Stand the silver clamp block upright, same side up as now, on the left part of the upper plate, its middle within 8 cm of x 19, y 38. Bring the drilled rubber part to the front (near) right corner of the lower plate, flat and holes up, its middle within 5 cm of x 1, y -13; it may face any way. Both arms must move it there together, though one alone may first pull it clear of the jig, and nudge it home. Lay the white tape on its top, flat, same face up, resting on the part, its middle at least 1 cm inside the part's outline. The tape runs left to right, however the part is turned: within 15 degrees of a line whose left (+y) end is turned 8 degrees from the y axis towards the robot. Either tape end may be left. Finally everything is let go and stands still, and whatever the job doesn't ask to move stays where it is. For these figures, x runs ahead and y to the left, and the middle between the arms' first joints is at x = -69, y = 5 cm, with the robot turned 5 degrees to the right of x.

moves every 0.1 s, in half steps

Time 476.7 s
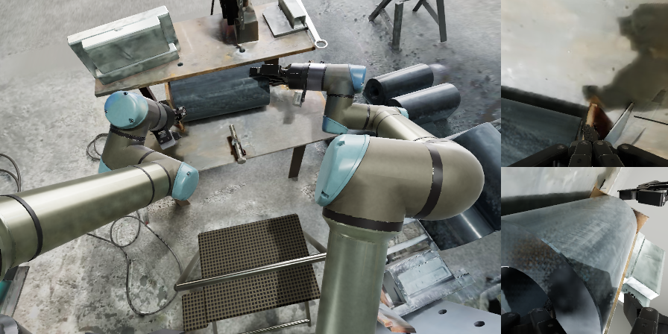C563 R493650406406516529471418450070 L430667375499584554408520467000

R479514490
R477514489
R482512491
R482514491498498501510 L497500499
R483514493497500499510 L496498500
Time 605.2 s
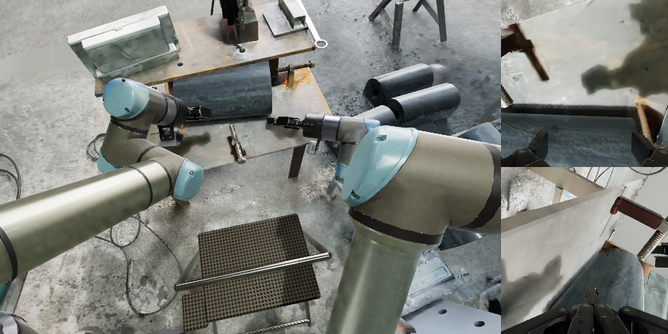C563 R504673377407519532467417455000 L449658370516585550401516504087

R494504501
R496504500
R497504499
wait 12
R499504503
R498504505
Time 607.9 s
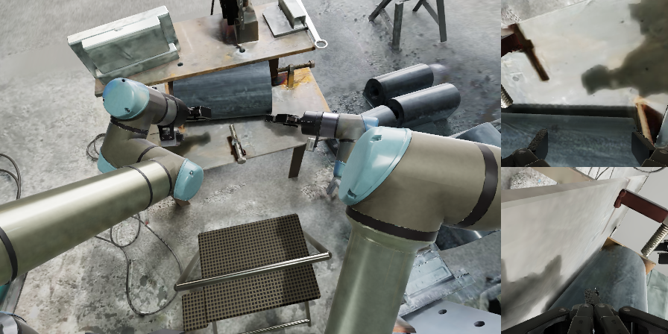C563 R504673380407519532467417455000 L449658370516585550401516504087

R499498503
hold
R499496503
R499494503
R499494503
R499492503
R499492503
R499492503
R499494503
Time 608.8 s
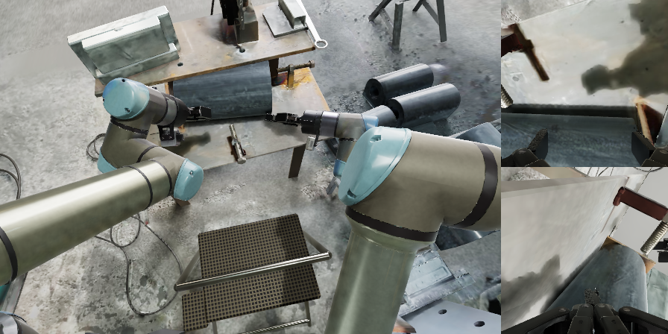C563 R504672380407519531467417455000 L449658370516585550401516504087

R499494503
R499496503
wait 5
R500498500
hold
R500496500
R500494500
R500492500
R501492502
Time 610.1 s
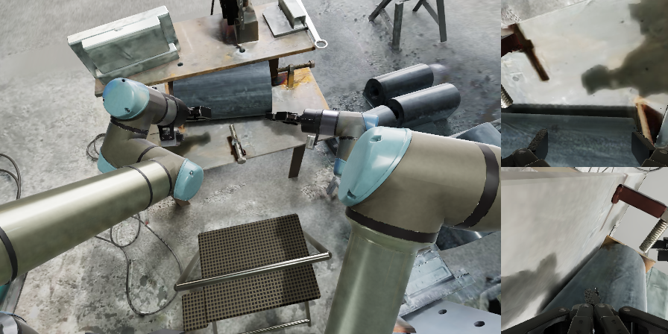C563 R504671381407520531467417455000 L449658370516585550401516504087

R499490503
R499490503
R499490503
R499490503
R499492503
R499492503
R499492503
R499492503
R498494501
R500494500
R500494500
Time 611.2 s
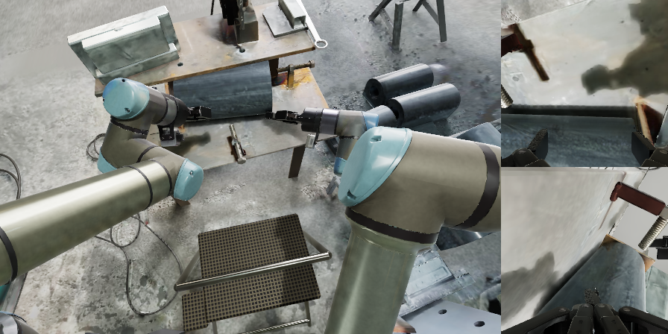C563 R504671381407520532467417455000 L449658370516585550401516504087

R500494500
R500494500
R500494500
R500494500
R500496500
R500496500
R500496500
R500496500
R500496500
R500496500
R500496500
R501496502
R501496502
R499496503
R499496503
R502496504
R502498504
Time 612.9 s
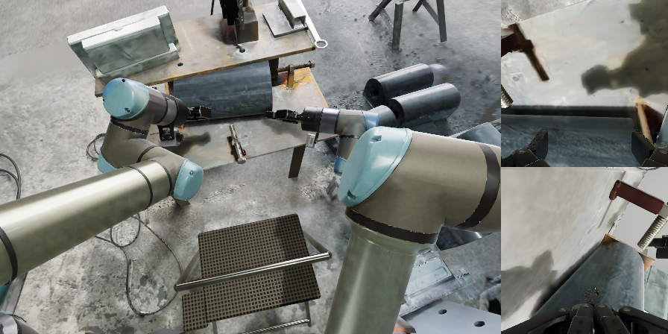C563 R504670381407520531467417455000 L449658370516585550401516504087

R502498504
R503498505
R503498505
R503498505
R503500505
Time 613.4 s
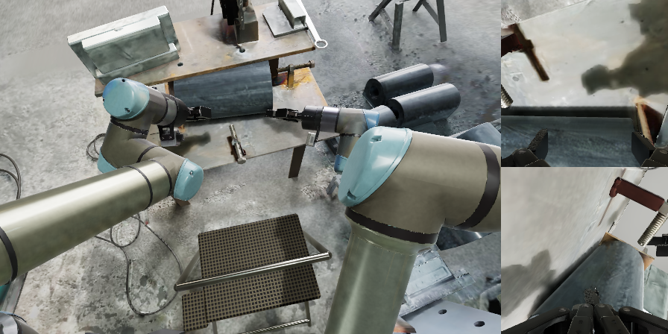C563 R504669382407520531467417455000 L449658370516585550401516504087

R503500505
R503500505
R502502504
R503502505
R503502505
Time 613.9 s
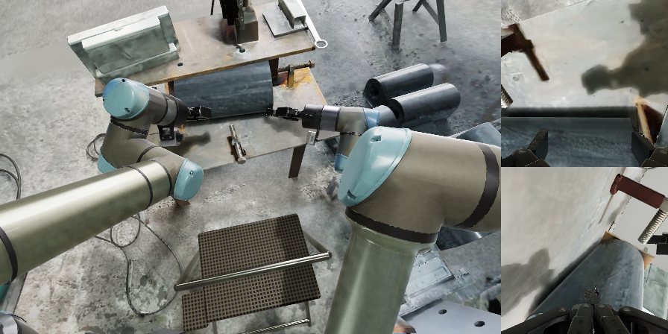C563 R504669383407520531467417455000 L449658370516585550401516504087

R503502505
R503502505
R503504505
R503504505
R503504505
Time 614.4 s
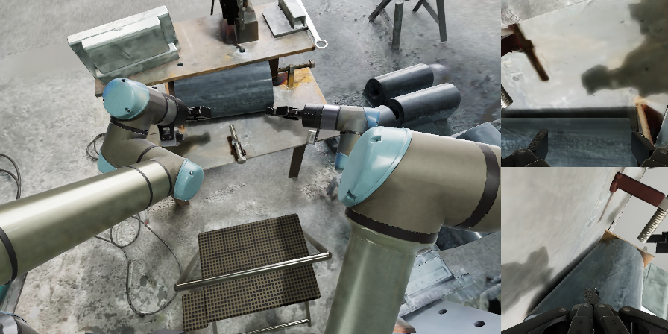C563 R504668384407519531467417454000 L449658370516585550401516504087

R500500500
R500500500
R496502484
R496504488
R498504492
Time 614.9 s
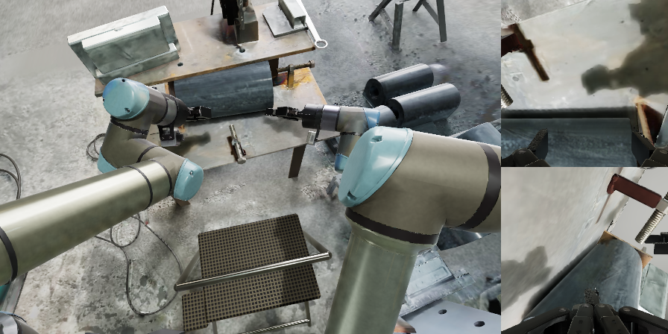C563 R504668383407519531467417455000 L449658370516585550401516504087

hold
R501504497
R502504495
R502504495
R503502496
hold
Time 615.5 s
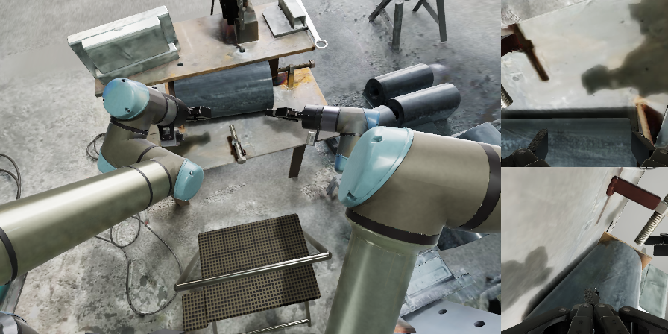C563 R504668382407519531467417455000 L449658370516585550401516504087

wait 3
R500506500
R500508500
R501512502
R499516503
R499516503
R499516503
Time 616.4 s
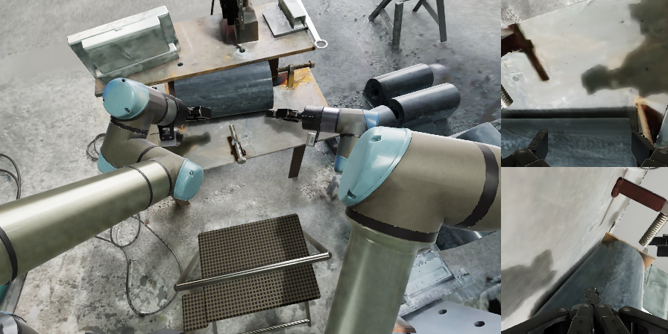C563 R504670382407519532467417455000 L449658370516585550401516504087

R498512501
R499512503
R499510503
R500508504
R499506507
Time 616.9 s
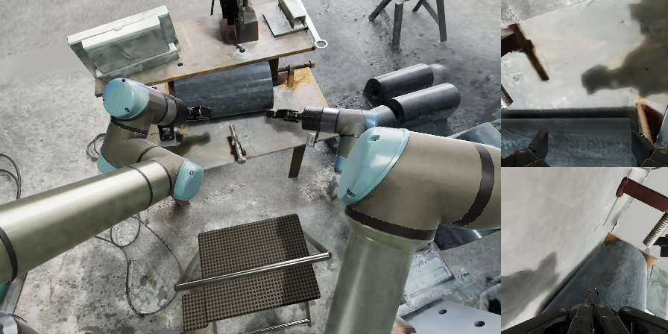C563 R504671383407519532467417455000 L449658370516585550401516504087

R499506507
R499506507
R499506503
R497504504
R497506504
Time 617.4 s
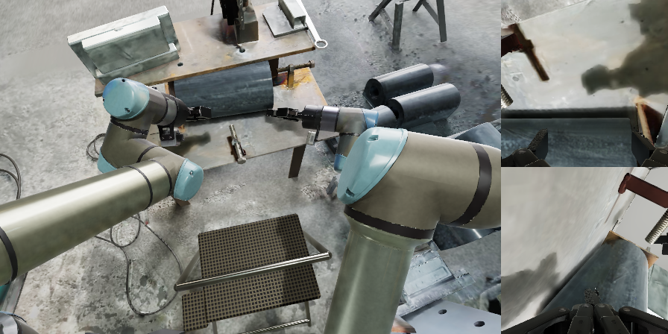C563 R504671385407519532467417455000 L449658370516585550401516504087

R497506504
R499506503
R498504501
R498504501
R497504499
R497502499
R500500500
R500498500
R500496500
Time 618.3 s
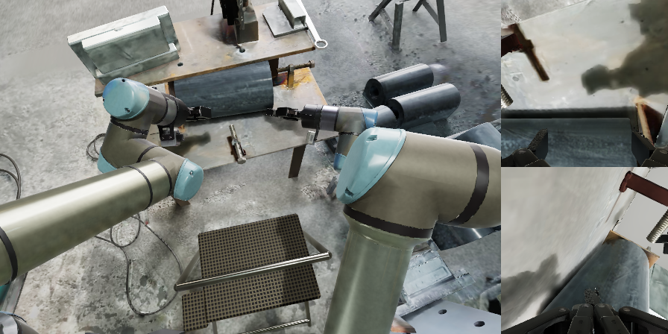C563 R504672385407519531467417455000 L449658370516585550401516504087

R500494500
R500494500
R501492502
R501492502
R501494502
R499494503
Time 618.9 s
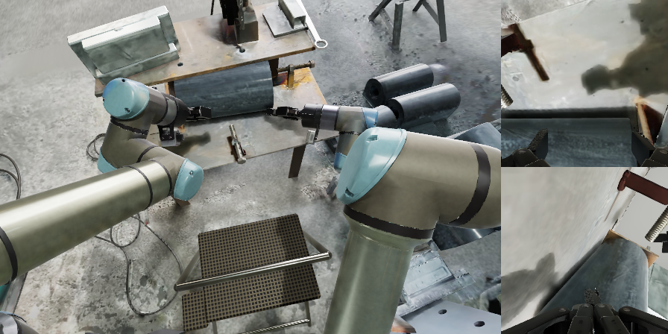C563 R504671385407519531467417455000 L449658370516585550401516504087

R499496503
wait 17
R500496500
R500496500
R498496501
R499496503
R499496503
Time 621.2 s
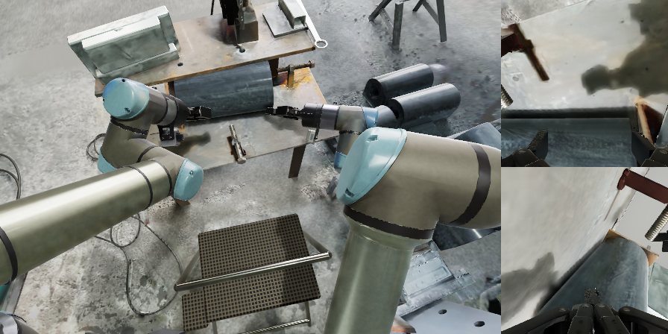C563 R504670385407520532467417455000 L449658370516585550401516504087

R500496500
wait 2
R500500500
hold
R501500502
hold
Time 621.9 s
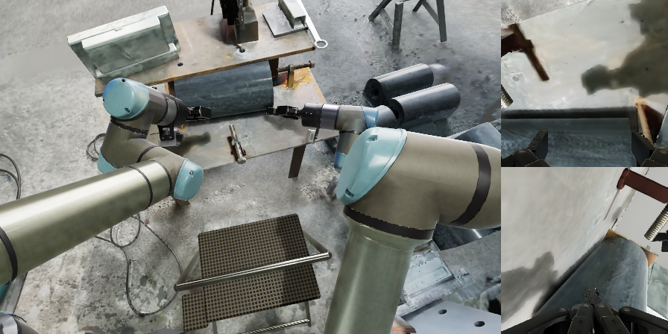C563 R504670385407519531467417455000 L449658370516585550401516504087

R501502502
R501502502
R500502504
R500502504
R500502504
hold
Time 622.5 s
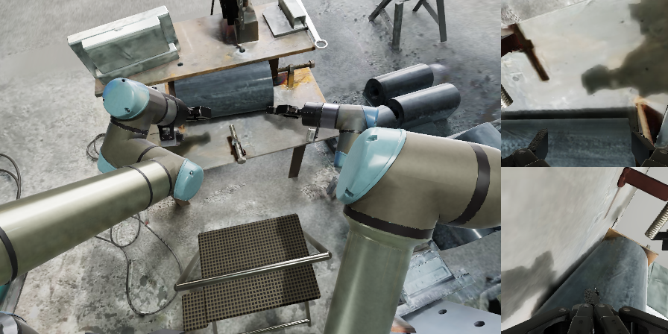C563 R504670386407519531467417455000 L449658370516585550401516504087

R501504502
R501504502
R500504504
R500504504
R500504504
R500500500
R500500500
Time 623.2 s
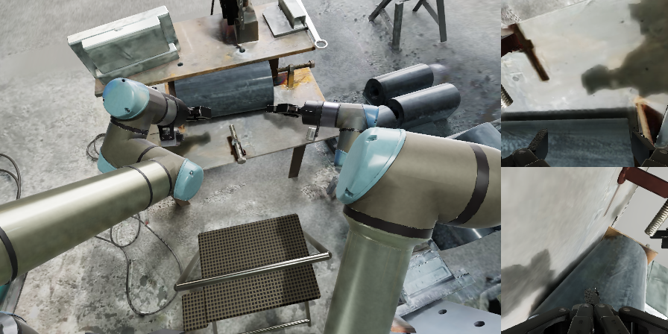C563 R505669387407519531468417454000 L449658370516585550401516504087

R499502485
R499504489
R500504491
R502504499
R501504497
R503504496
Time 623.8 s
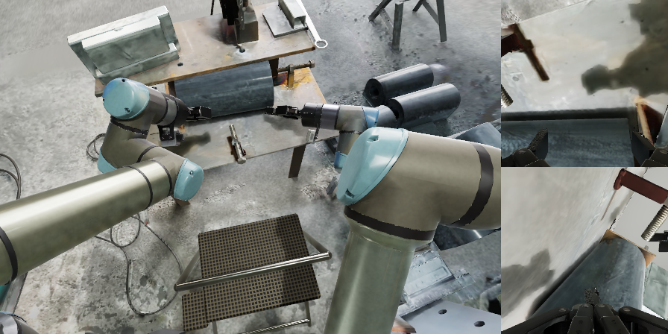C563 R504669385407519531468417455000 L449658370516585550401516504087

R503504496
R503502496
hold
hold
hold
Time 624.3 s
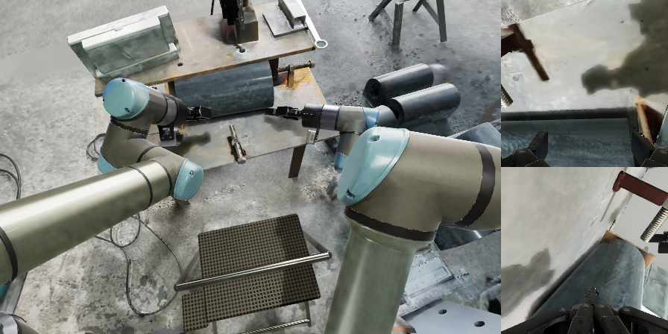C563 R504669384407519531467417455000 L449658370516585550401516504087

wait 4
L498504501
L497506504
L496510506
L498510505
L498510505
L498508505
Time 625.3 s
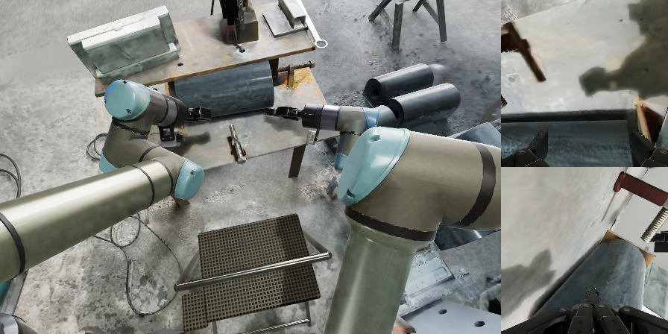C563 R504670384407519531467417455000 L448660371516585550401516504087

L498506505
L500504504
L500504504
L500506504
L500506504
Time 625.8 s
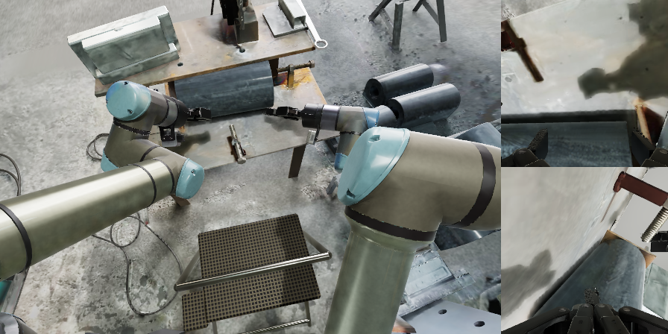C563 R504670384407519531467417455000 L448661372516585550401516504087

L499504503
L499504503
L499504503
L499504503
L499502503
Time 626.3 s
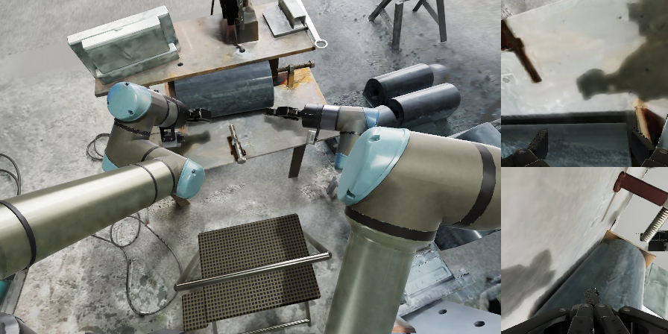C563 R504670384407519531467417455000 L448662372516585550401516504087

L500502504
L500504504
L500504504
L499504503
L499504503
L499504503
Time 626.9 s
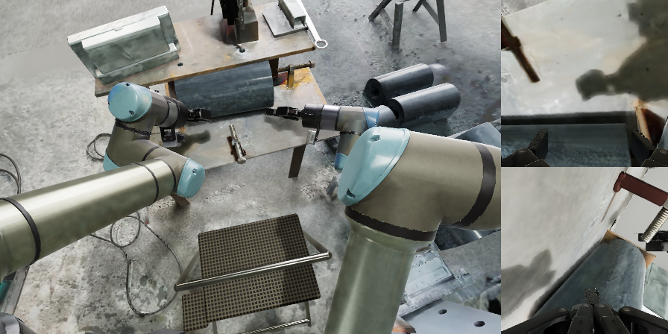C563 R504670384407519531467417455000 L447663373516585550401516504087

L499504503
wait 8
L498500501
hold
L496502502
hold
L496502502
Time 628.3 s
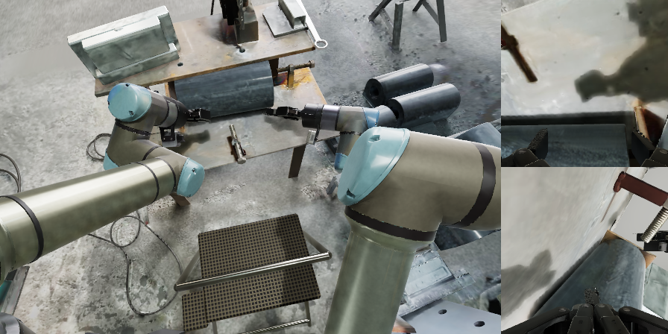C563 R504670384407519531467417455000 L447664374516585550401516504087

L497502504
L497502504
hold
L499500503
hold
L498500505
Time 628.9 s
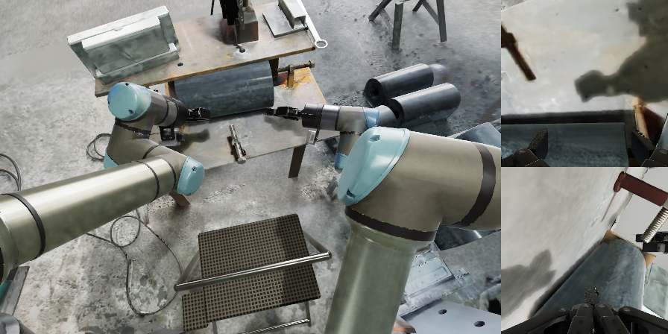C563 R504670384407519531467417455000 L447664374516585550401516504087

hold
L500500504
L499500503
L500500504
L500500504
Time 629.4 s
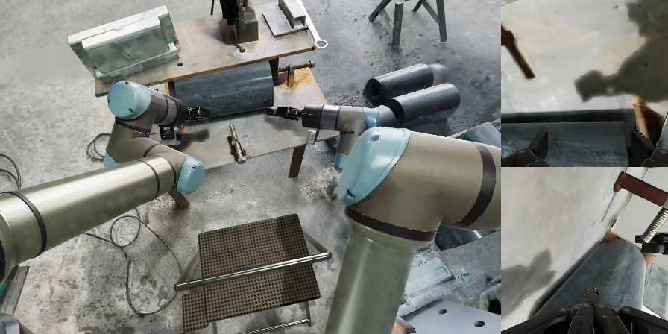C563 R504670384407519531467417455000 L446664375516585550401516504087

L500500504
hold
L497500504
L499500503
L498500505
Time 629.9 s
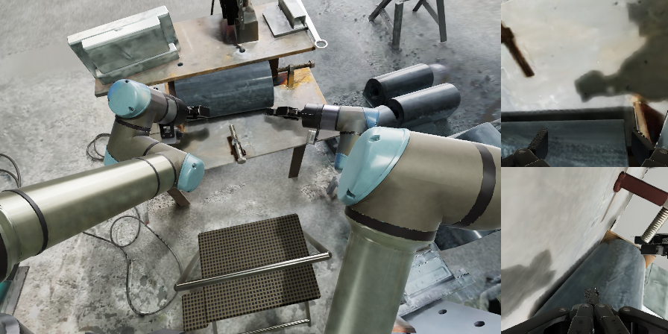C563 R504670384407519531467417455000 L446664376516585550401516504087

L500502504
L500502504
L499500503
L499500503
L497500504
L500500504
L500498504
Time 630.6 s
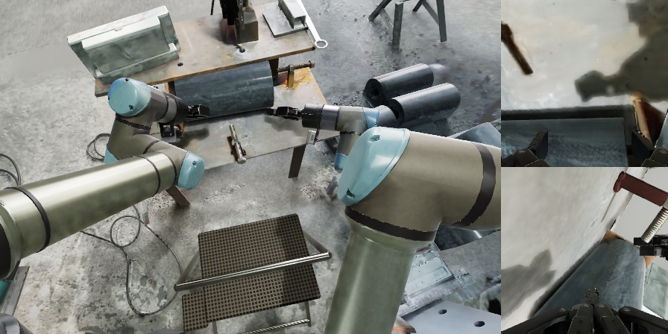C563 R504670384407519531467417455000 L446664377516585550401516504087

L500500504
hold
L500500504
hold
L500498504
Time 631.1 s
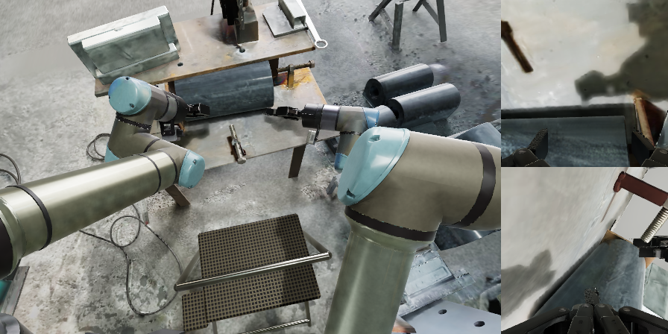C563 R504670384407519531467417455000 L446664378516585550401516504087

hold
L499498503
L501498502
hold
hold
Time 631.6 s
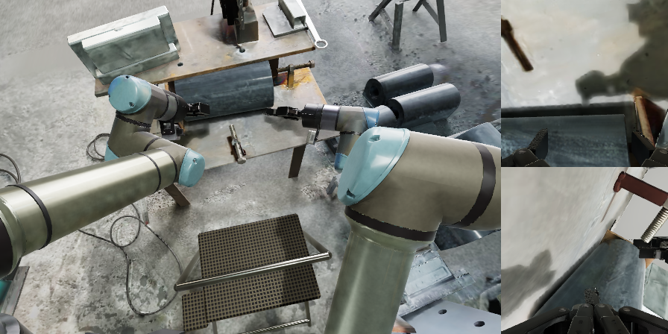C563 R504670384407519531467417455000 L446664378516585550401516504087

hold
L501498502
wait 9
L502500499
hold
hold
L503500501
L504500500
hold
hold
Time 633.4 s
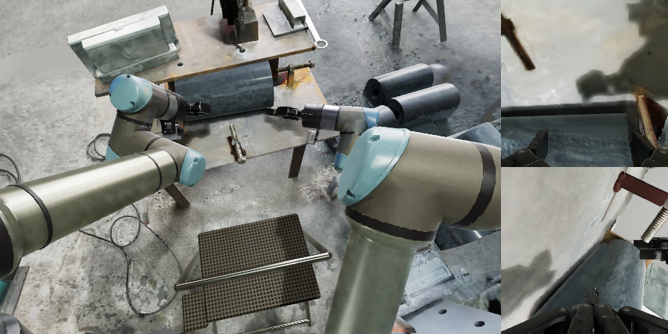C563 R504670384407519531467417455000 L447663378516585550401516504088

hold
L503502501
hold
hold
hold
L502500499
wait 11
L503500501
hold
L504498500
L504498500
L504498500
L504498500
L505498502
L505496502
L505496502
L506496499
L504496500
L504494500
L504494500
L506494499
L505496502
L505496502
L505496502
L505494502
L505494502
L505496502
L505496502
L505494502
L505494502
L505496502
L505496502
L505494502
L505494502
L505494502
L505496502
L507494501
L507494501
L507494501
L507494501
L507494501
L508494498
L508494498
L508494498
L509492500
L508492498
L508492498
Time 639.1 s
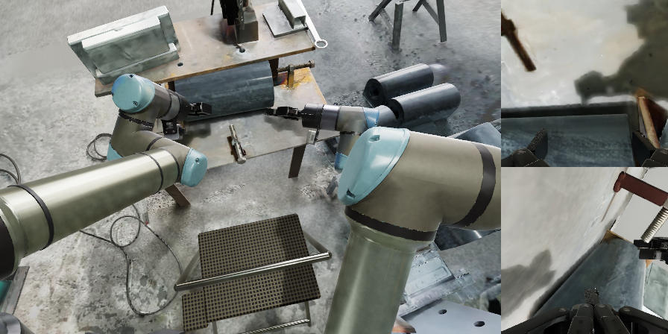C563 R504670384407519531467417455000 L447663378515586550401515504088

L508494498
L507494501
L506492499
L506494499
L508494498
L506494499
L506494499
L508494498
L508494498
L508494498
L508494498
L508494498
L508494498
L506494499
L506494499
L508494498
L508494498
L508494498
L508494498
L508494498
L507494496
L506494499
L508494498
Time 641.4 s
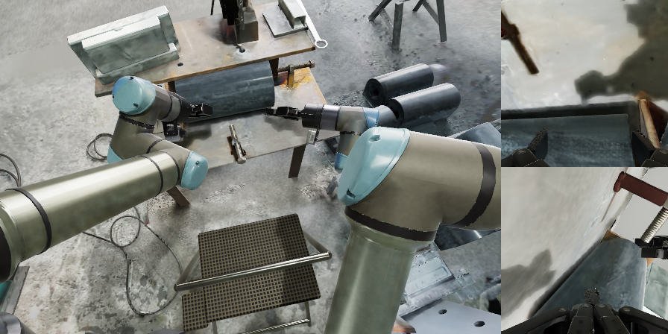C563 R504670384407519531467417455000 L448663377515585550401515504088

L506494499
L506494499
L506494499
L506494499
L505494497
L505494497
L505496497
L506496499
L506496499
L506496499
L506496499
L504496498
L504496498
L504498498
L504498500
L504498500
L504498500
L504498500
L504498500
L504498500
L504498500
L504498500
L504498500
L504498500
L504498500
L504498500
L504498500
L504498500
L504498500
L504498500
L504498500
L504498500
L504498500
L504496500
L506496499
L506496499
L506494499
L508494498
L509494500
L509494500
L509494500
L508494498
L508494498
L510494497
L508494498
L508494498
L508494498
L508494498
L508494498
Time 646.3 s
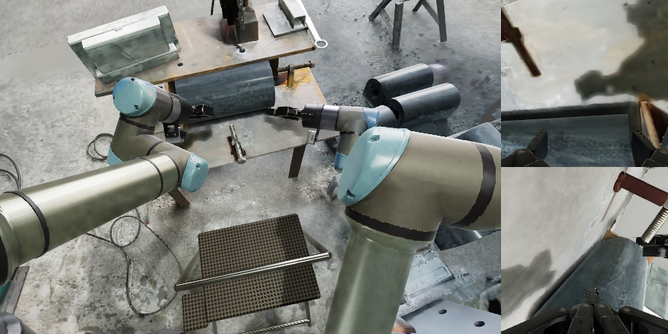C563 R504670384407519531467417455000 L449663376515585550401515504088

L508494498
L508494498
L508494498
L508494498
L508494498
L508494498
L508494498
L508494498
L508494498
L508494498
L508494498
L508494498
L508494498
L508494498
L508494498
L508494498
L508494498
L508494498
L508494498
L508494498
L508494498
L508494498
L508494498
L508494498
L508494498
L508494498
L508494498
L508494498
L508494498
L508494498
L508494498
L508494498
L508494498
L507494496
L507496496
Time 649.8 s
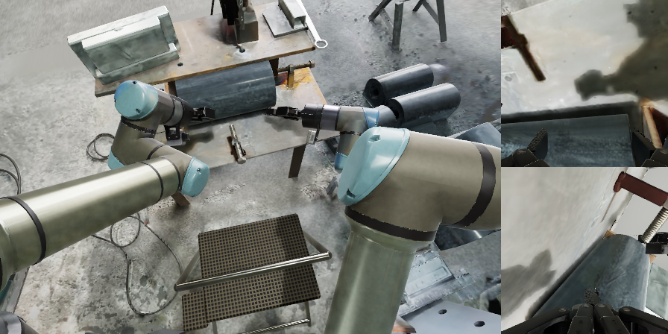C563 R504670384407519531467417455000 L450663373515585550401515504088

L506496499
L506496499
L506496499
L506496499
L506496499
L506496499
L504496500
L504496498
L505496497
L504496498
L504498500
L504496500
L504496500
L504496500
L504496500
L504498500
L504496500
L504496500
L504496500
L504498500
L504498500
L504496500
L504496500
L504498500
L504498500
L504498500
L504498500
L504498500
R513498503 L504498500
R522496504 L502498499
R530492505
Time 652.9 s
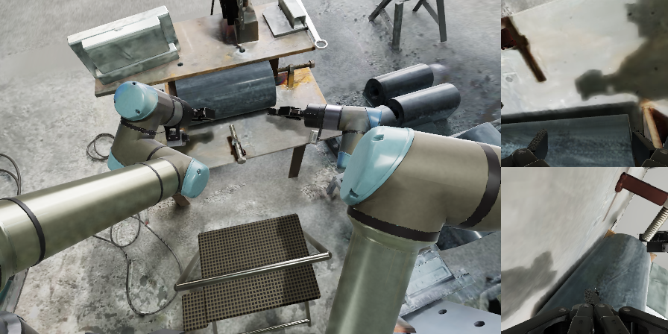C563 R507670385407520531467417455000 L450663373515585550401516504088

R530490505 L499498498
R532490506
R530488507 L497500499
R530488507 L497498499
R530488507 L495498498
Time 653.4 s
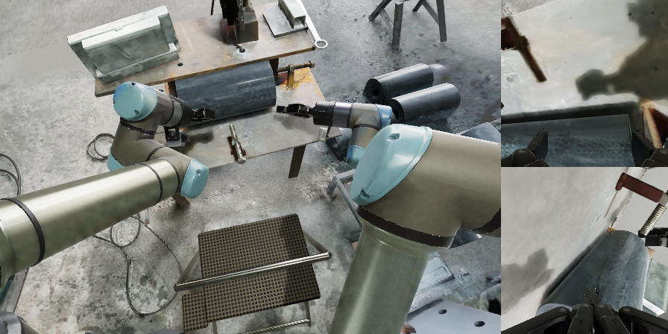C563 R514669386407519531467417455000 L450663373516585550401516504088

R532488506 L495500498
R528484510503500501514 L493496495
R525480514503500501505 L493492490
R522478516502500499505 L493488486
R509476518502500499512 L493490486
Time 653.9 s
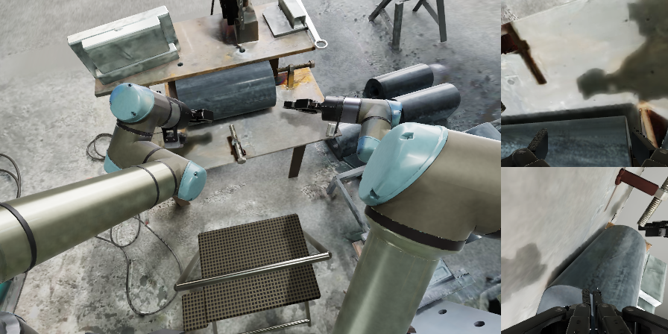C563 R519666388407519531468417455005 L450662371516585550401516504088

R497474520502500499519 L495490487
R489474522500500500518 L494492488
R489482517498500501505 L495492491
R489484517500500500517 L495492489
R487484518500500500517 L495492489
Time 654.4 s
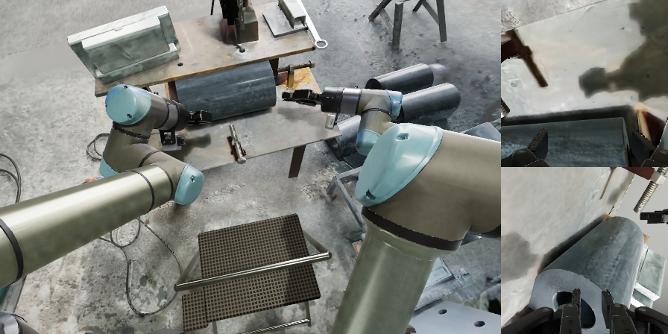C563 R518660393407519532467417454031 L449660368516585550401516504088

R483480520500500500516 L495490487
R486484516 L495492491
R486484516500498500517 L497494495
R487484518500498500517 L496498497
R484480522500500500516
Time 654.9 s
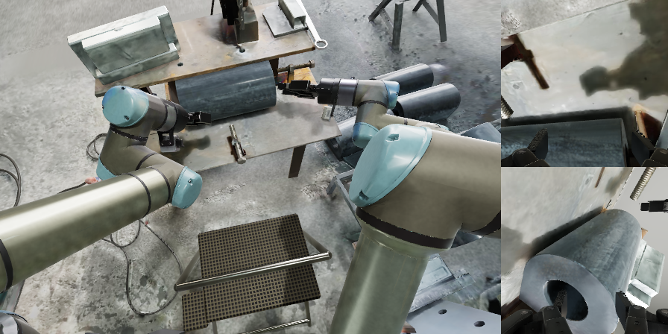C563 R515656397407519531468417454056 L449659367516585550401516504087

R486484516
R484486517500500500511
R483488520500500500511
R482488523500500500511
R482492523
